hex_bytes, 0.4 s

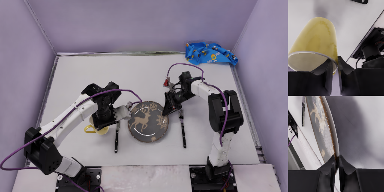R 99 921 457, -75 64 -13, 57 74 36, 6. L -203 830 345, -1 100 -4, 30 -4 -95, 7. Camera 980, -1 85 52, 100 1 0

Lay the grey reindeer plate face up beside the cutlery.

8978758307F2867778FFF8BC5988387EF7E6A6BFFF
